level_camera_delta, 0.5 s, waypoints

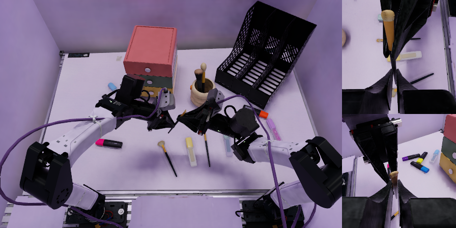R 13 722 436, -93 -17 32, 29 18 94, 6. L -16 762 434, 89 45 1, 2 -2 -100, 6. Camera 942, -2 85 53, 100 3 0

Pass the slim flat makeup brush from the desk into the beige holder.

R501499500499500500494 L501495501501500499523
